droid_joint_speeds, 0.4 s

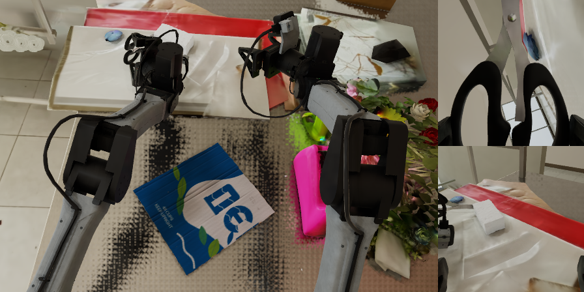R joints -3 135 103 15 -41 -10, 645 -157 180, 76 61 -21, 63 -78 -1, 98. L joints -17 163 132 18 -53 97, 694 155 88, 80 59 -14, -28 16 -95, 85. Camera 10 -3 714, 53 -9 -84, -1 -100 9

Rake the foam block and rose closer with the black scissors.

[0.00, 0.00, 0.00, 0.00, 0.00, 0.00, 0.00, 0.03, -0.15, -0.33, 0.26, 0.37, 0.11, 0.56]
